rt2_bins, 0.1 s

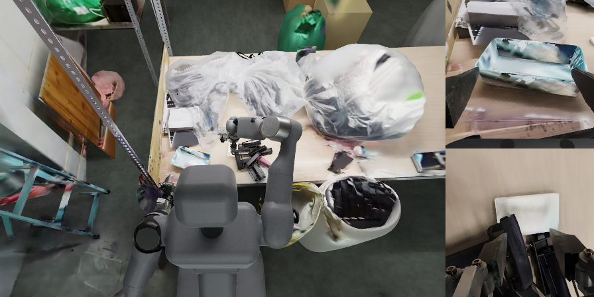R 576 -93 89, 20 1 -98, 98 -7 20, 46. L 362 219 135, 95 -16 -27, -16 -99 1, 88. Camera -177 -49 1339, 51 2 -86, 0 -100 -2

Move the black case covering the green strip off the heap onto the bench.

0 131 117 127 125 127 131 114 128 128 128 128 128 128 0
